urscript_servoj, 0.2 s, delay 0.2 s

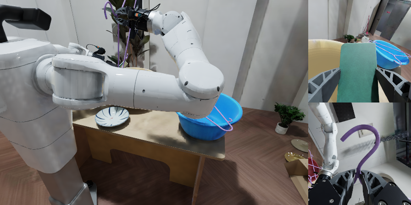R joints -18 -16 38 -108 50 -39 41, 375 -82 582, 8 99 11, 34 -13 93, 14. L joints 8 -34 2 -89 -93 18 -20, 561 71 283, 48 -79 -38, -75 -59 30, 58. Camera -286 -516 637, 79 33 -51, 38 -92 0
servoj([-0.3219, -0.2840, 0.6645, -1.8903, 0.8676, -0.6732, 0.7084]) # right
rq_move(211) # right
servoj([0.1456, -0.5974, 0.0303, -1.5506, -1.6189, 0.3161, -0.3574]) # left
rq_move(69) # left

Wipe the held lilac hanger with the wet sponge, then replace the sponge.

rq_move(255) # right
servoj([0.2417, -0.5063, 0.0080, -1.6165, -1.6523, 0.1013, -0.5918]) # left
rq_move(200) # left
